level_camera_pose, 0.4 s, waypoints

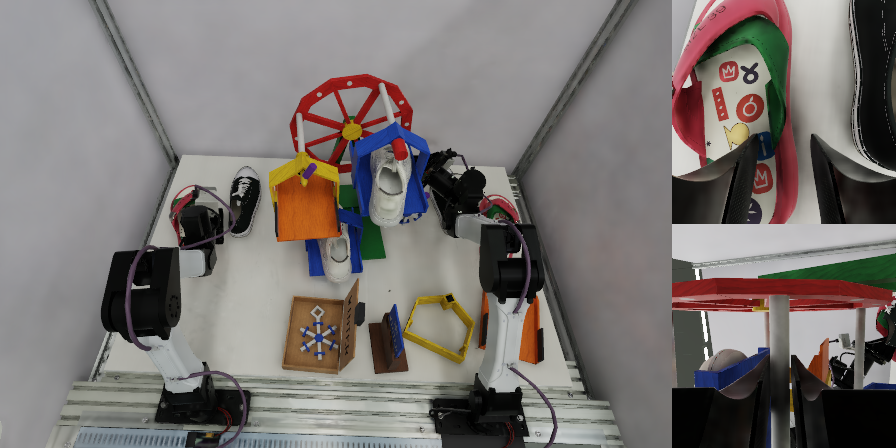R 184 687 675, -75 -20 63, -29 96 -3, 14. L -342 881 587, -24 47 85, 97 20 16, 40. Camera 931, 2 82 57, 100 -3 0
R546672419425480563471596497014 L415720397476547585597520516040

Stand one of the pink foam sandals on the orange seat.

R545674418425480563470595495000 L412718402473544586596520520040
